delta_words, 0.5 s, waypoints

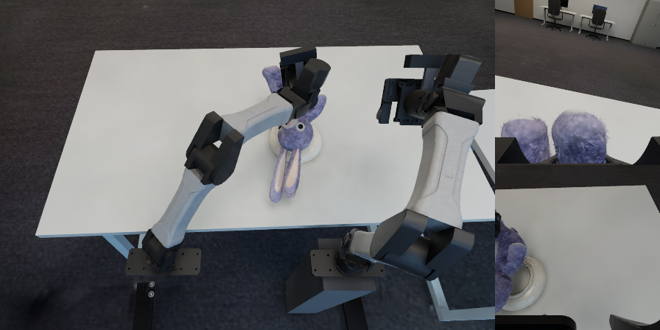R 377 577 484, 1 67 75, 100 0 -1, 74. L 157 657 709, -8 22 97, 97 -20 12, 42. Camera 846, 1 86 51, 100 -1 0

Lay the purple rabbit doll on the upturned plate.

R right 0 tipaway 0 L right 25 up 6 near 5 cw 10 close 42
